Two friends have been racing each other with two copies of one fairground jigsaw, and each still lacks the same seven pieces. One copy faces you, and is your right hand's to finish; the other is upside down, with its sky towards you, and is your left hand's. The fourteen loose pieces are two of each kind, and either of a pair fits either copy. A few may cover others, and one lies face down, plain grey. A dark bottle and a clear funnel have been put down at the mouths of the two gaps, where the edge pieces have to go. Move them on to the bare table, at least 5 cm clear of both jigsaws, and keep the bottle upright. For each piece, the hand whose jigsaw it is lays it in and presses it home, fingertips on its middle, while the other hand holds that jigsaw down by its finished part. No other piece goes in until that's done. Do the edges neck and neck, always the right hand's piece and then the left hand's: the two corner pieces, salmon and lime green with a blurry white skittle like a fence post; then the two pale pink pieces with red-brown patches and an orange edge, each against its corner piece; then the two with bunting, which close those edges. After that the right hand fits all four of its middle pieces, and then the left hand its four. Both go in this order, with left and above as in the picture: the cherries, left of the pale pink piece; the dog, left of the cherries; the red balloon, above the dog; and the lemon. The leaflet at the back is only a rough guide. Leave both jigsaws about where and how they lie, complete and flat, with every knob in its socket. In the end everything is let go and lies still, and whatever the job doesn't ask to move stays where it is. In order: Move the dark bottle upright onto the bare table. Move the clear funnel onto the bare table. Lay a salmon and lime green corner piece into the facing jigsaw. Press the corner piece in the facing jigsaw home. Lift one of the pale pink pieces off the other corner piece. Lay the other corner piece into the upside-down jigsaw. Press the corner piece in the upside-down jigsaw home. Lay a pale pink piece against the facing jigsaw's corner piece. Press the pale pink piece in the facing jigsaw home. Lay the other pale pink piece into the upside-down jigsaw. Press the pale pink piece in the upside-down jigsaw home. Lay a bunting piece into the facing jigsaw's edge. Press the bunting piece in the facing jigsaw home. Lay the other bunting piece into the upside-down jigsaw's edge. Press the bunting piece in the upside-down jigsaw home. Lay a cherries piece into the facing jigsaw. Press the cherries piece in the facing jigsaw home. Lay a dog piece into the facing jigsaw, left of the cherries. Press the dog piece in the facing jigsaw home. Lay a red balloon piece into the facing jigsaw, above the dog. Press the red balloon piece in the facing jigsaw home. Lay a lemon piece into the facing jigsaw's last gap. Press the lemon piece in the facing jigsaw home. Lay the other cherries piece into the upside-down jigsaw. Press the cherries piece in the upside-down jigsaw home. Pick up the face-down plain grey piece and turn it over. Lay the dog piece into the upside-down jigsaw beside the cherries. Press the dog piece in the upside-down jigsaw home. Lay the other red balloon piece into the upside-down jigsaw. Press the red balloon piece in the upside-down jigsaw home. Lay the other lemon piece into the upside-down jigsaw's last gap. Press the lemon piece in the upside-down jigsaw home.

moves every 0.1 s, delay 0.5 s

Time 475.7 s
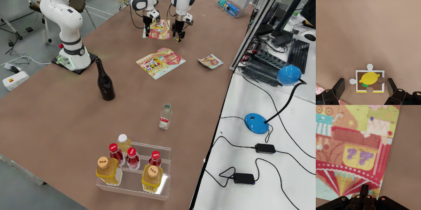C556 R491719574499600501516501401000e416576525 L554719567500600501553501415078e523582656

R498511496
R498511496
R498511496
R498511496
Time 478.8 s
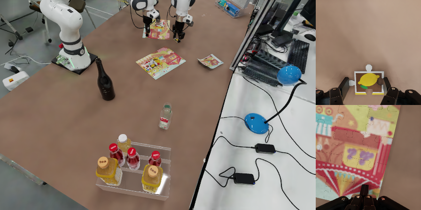C556 R491719574499600501516501401000e416576525 L554720566499600501552501415064e524583655

R498511496 L499492502
R498511496 L499486502
R498511496 L494474509501504500490
R498511496 L489462517501508500490
R498511496 L477458536501512499490
R498511496 L467457554500515499490
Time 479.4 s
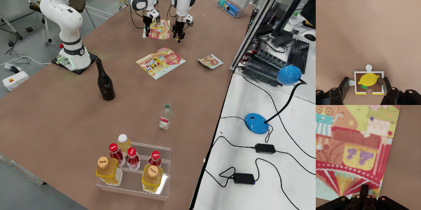C556 R491719574499600501516501401000e416576525 L554720566499600501552501415064e524582656

R498511496 L458465570500517498490
R498511496 L455473577499518498490
R498511496 L455479580499518497490
R498511496 L456482581498518497490
R498511496 L457483579498519497490
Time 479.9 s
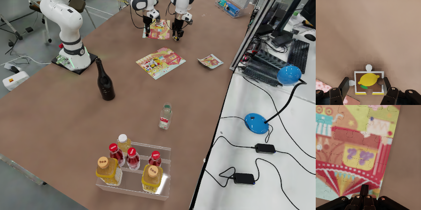C556 R491719574499600501516501401000e416576525 L550716569498600501545502411064e522578659

R498511496 L458483578498519497490
R498511496 L459485576497519497490
R498511496 L460487574497518497490
R498511496 L467494564497516497490
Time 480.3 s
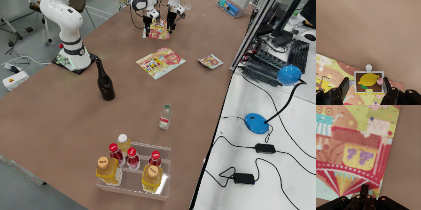C556 R491719574499600501516501401000e416576525 L536712588497600503529504404064e516566670

R498511496 L474501554496513497490
R498511496 L486504534496509497490
R498511496 L495506518497505497490
R498511496 L501505505497503497490
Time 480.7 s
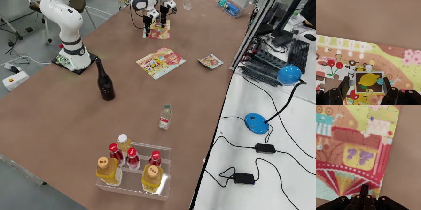C556 R491719574499600501516501401000e416576525 L521712610497600504509504401064e509558680

R498511496 L503504498497501497490
R498511496 L503504495497499498490
R498511496 L501504495498499498490
R498511496 L500502495498499498490
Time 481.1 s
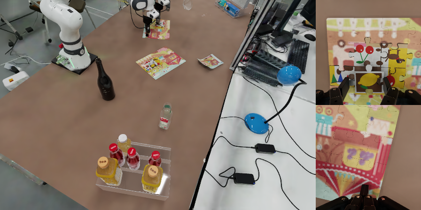C556 R491719574499600501516501401000e416576525 L512716626497600504497504400064e505554686

R498511496 L500501494498499498490
R498511496 L500500492498498498490
R498511496 L501499492498498498490
R498511496 L501498491498499498490
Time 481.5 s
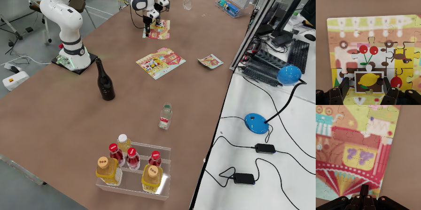C556 R491719574499600501516501401000e416576525 L512718627498600503494503400064e506555685

R498511496 L501498491498499498490
R498511496 L501498491498499498490
R498511496 L501497491498498498490
R498511496 L501497491498498498490
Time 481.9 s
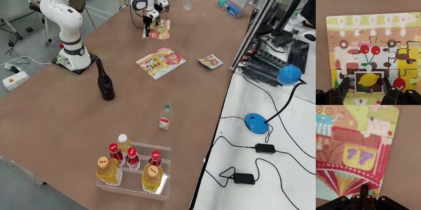C556 R491719574499600501516501401000e416576525 L512720628498600503494503400064e507556683

R498511496 L501497491498498498490
R498511496 L501498492
R498511496 L501498495
R498511496 L501498497
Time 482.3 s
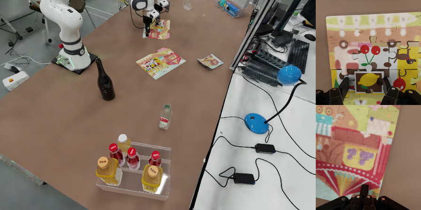C556 R491719574499600501516501401000e416576525 L512720628498600503494503400064e507556683

R498511496
R498511496
R498511496
R498511496
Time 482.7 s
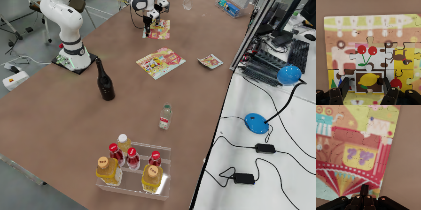C556 R491719574499600501516501401000e416576525 L512720626500600502495502400064e507556683

R498511496 L500500501
R498511496 L500501501
R498511496
R498511496
R498511496
R498511496
R498511496
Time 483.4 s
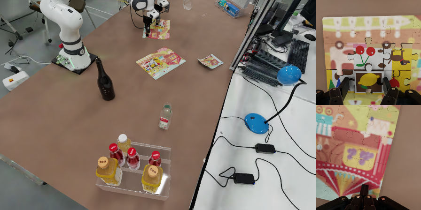C556 R491719574499600501516501401000e416576525 L512719626500600502495502400064e507556683

R498511496
R498511496
R498511496
R498511496 L500500500500501500514
R498511496
R498511496
R498511496 L500500500500501500495
R498511496 L500500500500501500487
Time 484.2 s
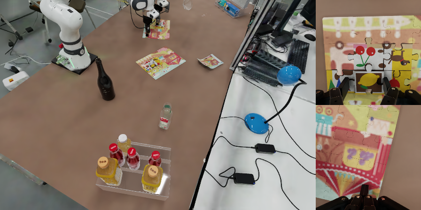C556 R491719574499600501516501401000e416576525 L513720626500600502495502400064e507556682

R498511496 L500500500500500500489
R498511496
R498511496
R498511496
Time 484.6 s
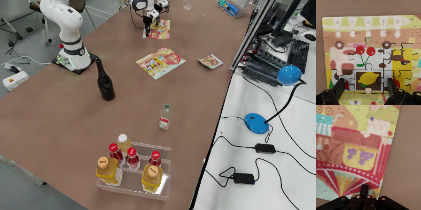C556 R491719574499600501516501401000e416576525 L512720626500600502495502400077e507556682

R498511496
R498511496 L501495500500500500505
R498511496 L501491500500500500505
R498511496 L502488499500500500460
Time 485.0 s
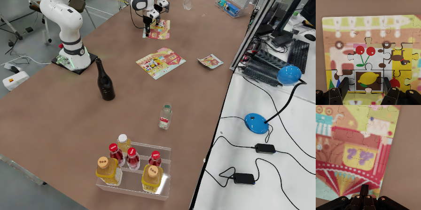C556 R491719574499600501516501401000e416576525 L512720626500600502495502400065e507556682

R498511496 L503486497500501500460
R498511496 L504488499500501500460
R498511496 L504491502501501500460
R498511496 L504494504501500500460
R498511496 L504496505502500500460
R498511496 L504498505502500500470
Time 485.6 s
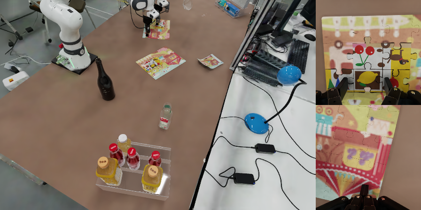C556 R491719574499600501516501401000e416576525 L512719625500600501495501400063e506556683

R498511496 L504499505502500500479
R498511496 L504500505502500500489
R498511496 L504501505
R498511496 L504501505
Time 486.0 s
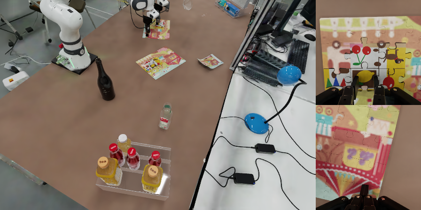C556 R491719574499600501516501401000e416576525 L512718624500600500495500400025e506556684

R498511496 L503502505
R498511496 L503503505
R498511496 L503503505
R498511496 L503503504
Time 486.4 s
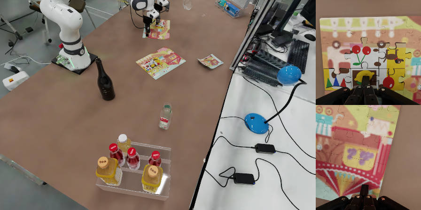C556 R491719574499600501516501401000e416576525 L512718624500600500495500400000e506556684

R498511496 L502503504
R498511496 L501504504
R498511496 L501506505
R498511496 L500507506
R498511496 L500509507
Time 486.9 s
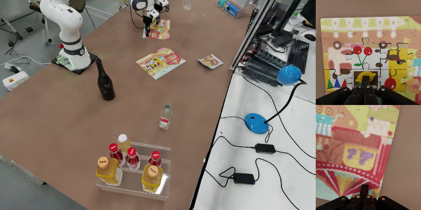C556 R491719574499600501516501401000e416576525 L513718625500600500495500400000e506556683

R498511496 L500509507
R498511496 L500509507
R498511496 L500508507
R498511496 L500508507
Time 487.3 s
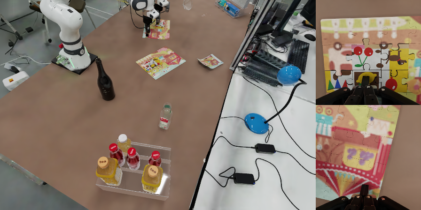C556 R491719574499600501516501401000e416576525 L513719625500600501494501400000e506556683

R498511496 L500509507
R498511496 L500509507
R498511496 L500509507
R498511496 L500508507
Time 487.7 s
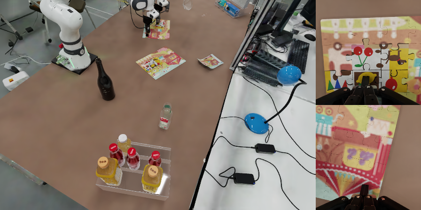C556 R491719574499600501516501401000e416576525 L513719625501600500494500400000e506556683

R499503498 L500502504
R500495500 L500495500
R500490500 L500491501501500501500
R500485500 L501487501501502501500
R498476489499499499540 L504483505502512501500
R496467478499500499540 L508481509502522500500
R491466454499501500540 L512479514502533499540
R486467434499502501540 L514478519502540499540
R481474420499502502540 L515478523502545499540
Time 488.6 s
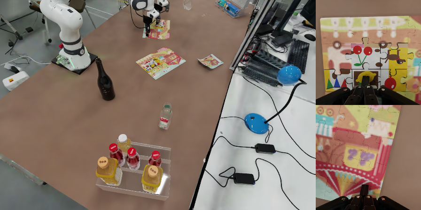C556 R491718574499600501516502401000e416575525 L512718624500600500495500400000e506556683

R479479414499501502540 L516478525502548499540
R478484413500501501540 L516478526501549499540
R478486415500501500533 L516479527501550499540
R478487417500501499524 L515480528502550499540
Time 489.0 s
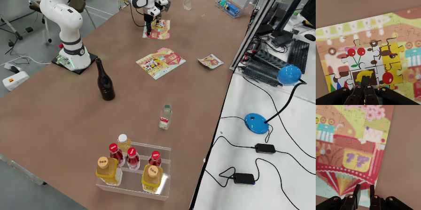C556 R494712570501600502516502401025e414571521 L513715624499600499472499404006e505554687

R478487419501501499515 L516481528502550498533
R479487421501501499506 L516482527502549499524
R480487421 L515482527502549499515
R481487422 L511483525502544500506
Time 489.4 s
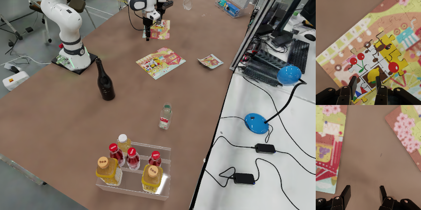C556 R492708546499600500513501401060e412563510 L517711628500600499430499429042e502552693

R481488424502501499500 L508484522502540500500
R482488434 L504487519501530500500
R484489443 L501489516501522501500
R486491460 L498492513502513501500
